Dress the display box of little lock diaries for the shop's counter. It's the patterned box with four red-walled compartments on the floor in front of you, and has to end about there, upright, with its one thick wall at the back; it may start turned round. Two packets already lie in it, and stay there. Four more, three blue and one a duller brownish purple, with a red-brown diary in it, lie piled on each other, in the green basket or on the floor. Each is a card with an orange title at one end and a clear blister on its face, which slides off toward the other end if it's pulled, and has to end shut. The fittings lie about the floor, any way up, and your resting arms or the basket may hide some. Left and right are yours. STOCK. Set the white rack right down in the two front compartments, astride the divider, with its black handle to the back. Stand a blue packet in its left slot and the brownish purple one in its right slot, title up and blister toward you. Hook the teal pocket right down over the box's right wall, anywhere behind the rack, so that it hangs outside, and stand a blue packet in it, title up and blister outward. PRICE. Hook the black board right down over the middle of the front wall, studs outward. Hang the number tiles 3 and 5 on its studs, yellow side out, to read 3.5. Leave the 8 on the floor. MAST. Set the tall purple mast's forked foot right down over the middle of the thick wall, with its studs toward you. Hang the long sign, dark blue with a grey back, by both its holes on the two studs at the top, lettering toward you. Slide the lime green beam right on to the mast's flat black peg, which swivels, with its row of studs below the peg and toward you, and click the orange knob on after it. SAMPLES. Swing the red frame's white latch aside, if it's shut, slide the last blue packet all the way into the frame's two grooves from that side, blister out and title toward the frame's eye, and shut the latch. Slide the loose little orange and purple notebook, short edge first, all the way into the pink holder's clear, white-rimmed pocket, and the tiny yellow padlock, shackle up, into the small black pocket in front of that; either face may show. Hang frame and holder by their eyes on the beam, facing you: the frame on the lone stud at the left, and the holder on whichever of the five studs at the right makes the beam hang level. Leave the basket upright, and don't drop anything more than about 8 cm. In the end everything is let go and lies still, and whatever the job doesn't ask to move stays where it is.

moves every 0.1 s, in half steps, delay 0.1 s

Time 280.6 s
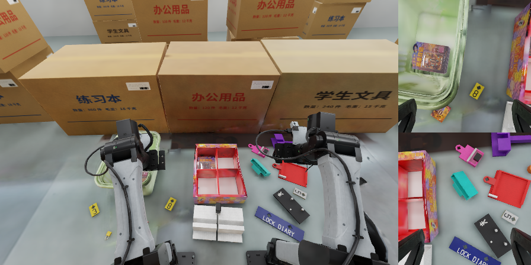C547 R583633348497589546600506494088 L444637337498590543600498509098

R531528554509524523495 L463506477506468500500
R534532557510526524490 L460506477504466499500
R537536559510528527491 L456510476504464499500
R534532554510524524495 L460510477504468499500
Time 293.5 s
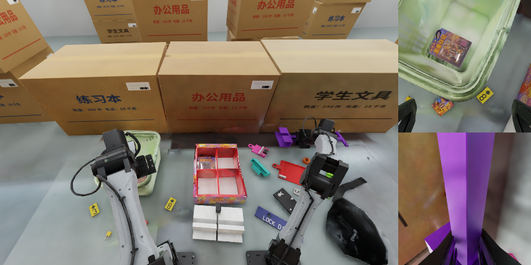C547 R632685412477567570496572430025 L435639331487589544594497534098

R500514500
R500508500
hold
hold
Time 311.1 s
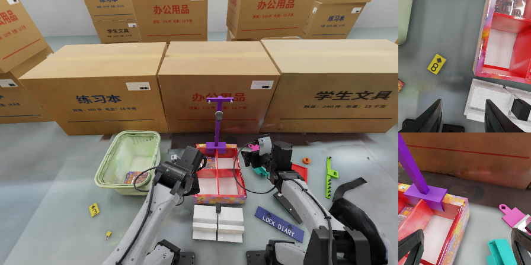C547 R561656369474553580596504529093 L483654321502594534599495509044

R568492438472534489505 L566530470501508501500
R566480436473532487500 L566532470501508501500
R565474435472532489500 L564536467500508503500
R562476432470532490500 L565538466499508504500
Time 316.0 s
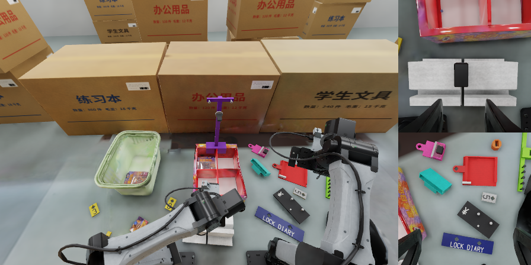C547 R596632337514591539594500466097 L503665305508594535599496488044

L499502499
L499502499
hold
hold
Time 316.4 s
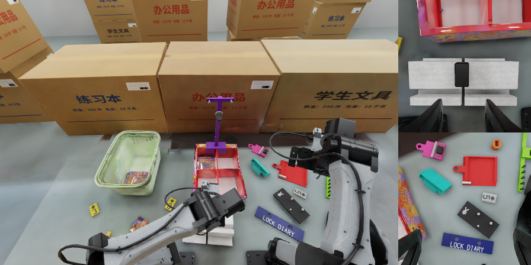C547 R596632337514591539594500466097 L502666304508594534599496488044

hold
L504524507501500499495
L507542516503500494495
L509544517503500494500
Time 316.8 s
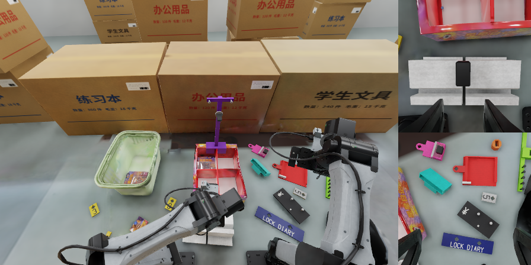C547 R596632337514591539594500466097 L501669304506595532599498488039

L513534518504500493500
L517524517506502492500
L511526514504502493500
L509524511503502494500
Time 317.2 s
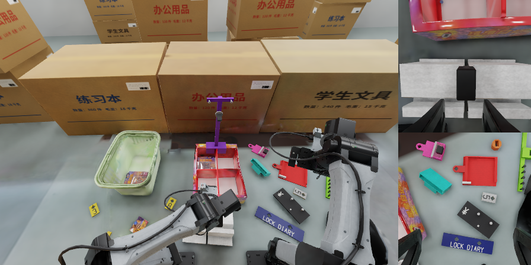C547 R596632337514591539594500466097 L501675306506595532599498489039

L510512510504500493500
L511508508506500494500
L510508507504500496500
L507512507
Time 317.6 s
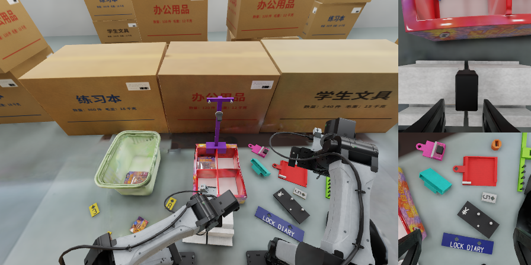C547 R596632337514591539594500466097 L501678306507595532599497488039

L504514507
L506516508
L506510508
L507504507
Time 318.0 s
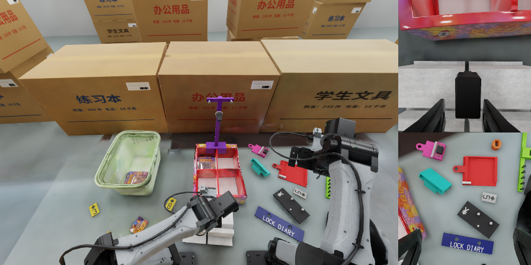C547 R596632337514591539594500466097 L501680307506595532599497488039

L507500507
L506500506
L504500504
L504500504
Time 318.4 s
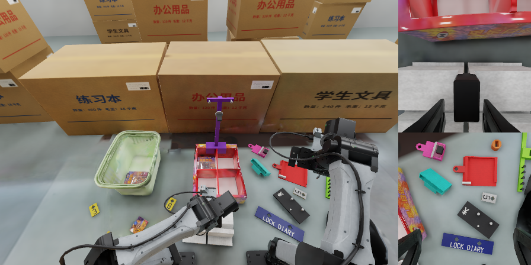C547 R596632337514591539594500466097 L501681307507594532599497488039

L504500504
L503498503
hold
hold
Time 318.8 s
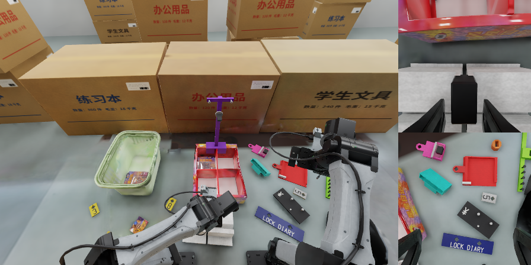C547 R596632337514591539594500466097 L502681307508594533599496488039

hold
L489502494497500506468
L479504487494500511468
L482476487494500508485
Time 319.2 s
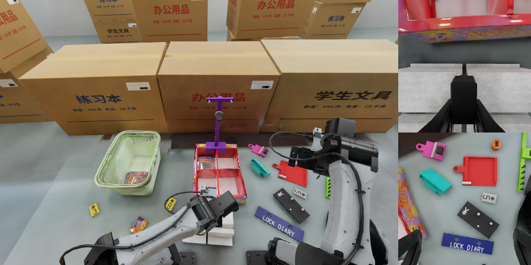C547 R596632337514591539594500466097 L502681307508594533599496488020

L484448487493500507489
L499416496493496501489
L518392510494492494489
L534380525496486487490
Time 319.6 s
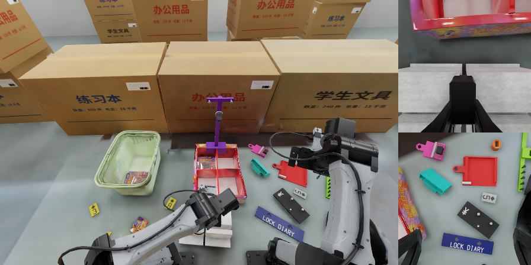C547 R596632337514591539594500466097 L501671307506595530599497489020

L538380532491480486490
L537380537491476486490
L535380541491476486490
L530382552494478486490
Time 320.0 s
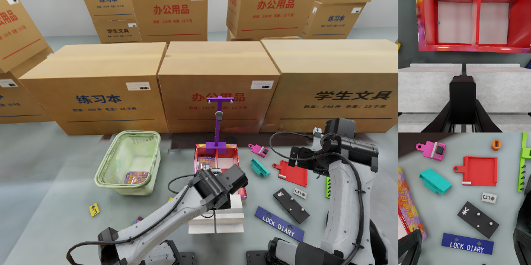C547 R596632337514591539594500466097 L509652315511595530599489499020

L527384564497478486490
L513416572501484493490
L506448574506492500490
L499472572506498506490
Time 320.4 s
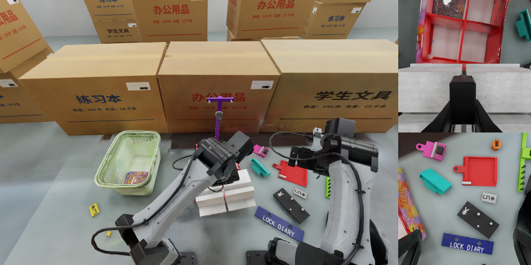C547 R596632337514591539594500466097 L513637327514593534598482510020

L499482555506502506490
L507488564516508507490
L511496574524514510490
L519500592531516511490
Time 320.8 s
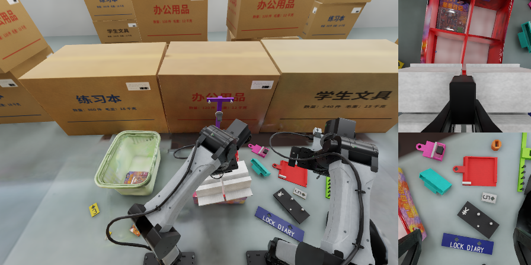C547 R596632337514591539594500466097 L512637335510593534599487507020

L520500588531514508490
L523516579525516511490
L521528569520518514490
L517536554516514510490
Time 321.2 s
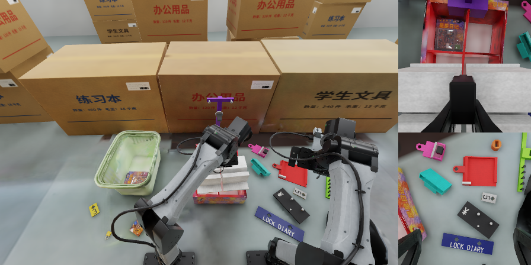C547 R596632337514591539594500466097 L515640344508591541600493498020

L511540540513508507490
L507532527511504503490
L506516523513502499490
L504500521516500496490
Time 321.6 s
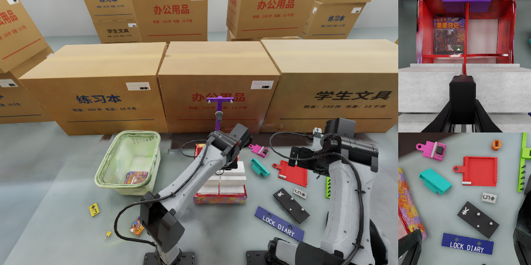C547 R596632337514591539594500466097 L515651346504592538600499494020

L504486521517498494490
L503480517517498494490
L501478516517498494490
L500482514516498496490
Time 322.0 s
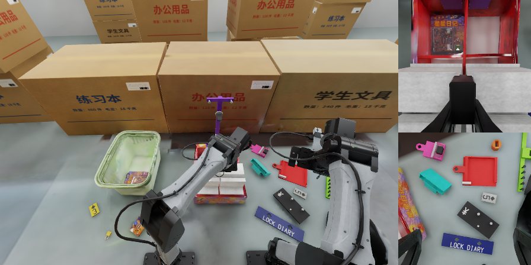C547 R596632337514591539594500466097 L515654347504592538600499494020

L499484513516498496490
L499486513514498494490
L501480513514498494490
L501474513514498494490
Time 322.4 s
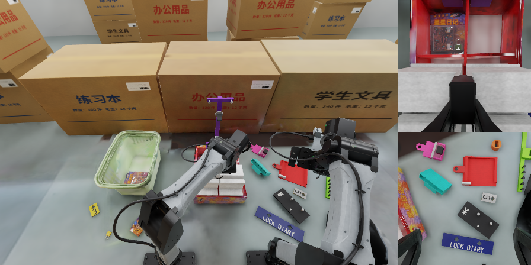C547 R596632337514591539594500466097 L515656347504592539600499494020

L503474514513498496490
L501474513513498496490
L501474513513498496490
L501474513513498496490
L501476513513498496490
L500478508510500496490
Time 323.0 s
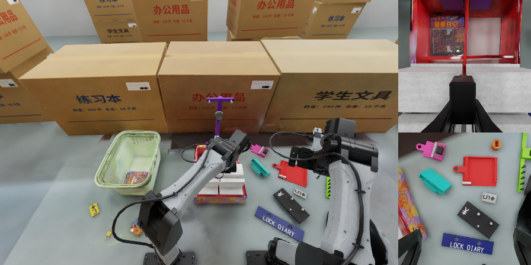C547 R596632337514591539594500466097 L515655348504591541600498494020

L500484506507500499490
L501492504
hold
hold
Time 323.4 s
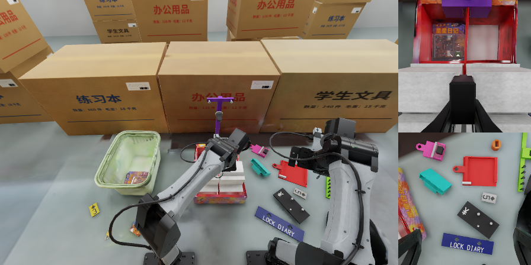C547 R596632337514591539594500466097 L515653348505590544600498494020

hold
hold
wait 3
L501504501
L501506499
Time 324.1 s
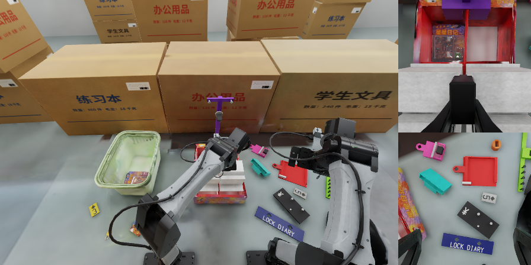C547 R596632337514591539594500466097 L515652349505589545600497494020

L500506500
L500506500
L500506500
L501506499
L501506499
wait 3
L503506500
L507512501501502499490
L507512501
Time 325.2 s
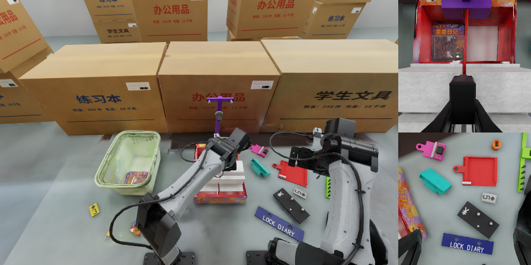C547 R596632337514591539594500466097 L515653349505589545600498494020

L507518501
L504520499
L503522494
L501520493499502501490
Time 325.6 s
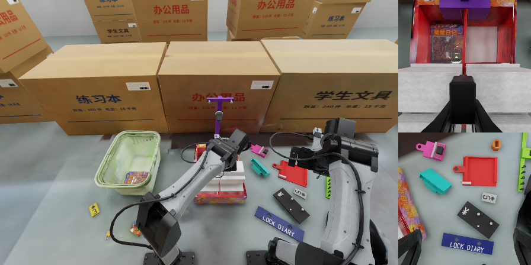C547 R596632337514591539594500466097 L515656349505589545600498494020

L503516489
L504510484
L503514483499502499490
L501512484
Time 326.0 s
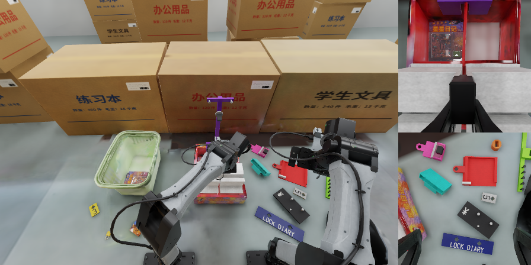C547 R596632337514591539594500466097 L516658349504590544600499493020

L499510490497502497490
L497512492494500497490
L499508493
L501512493493502496490
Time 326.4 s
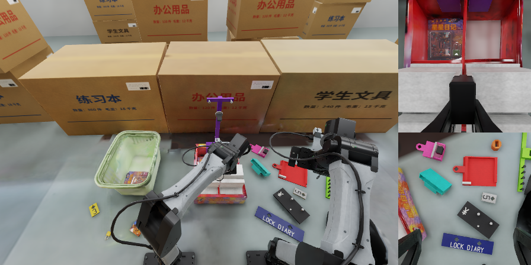C547 R596632337514591539594500466097 L516660349504590543600499494020

L503518494493502496490
L501524496490502496490
L501528499489502497490
L501530499489502497490
L501530499489502497490
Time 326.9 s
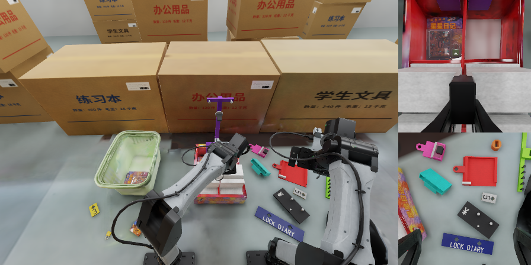C547 R596632337514591539594500466097 L516661349504591541600498494020

L503528500489502497490
L501526499489502497490
L503528500489502497490
L503526500490502496490
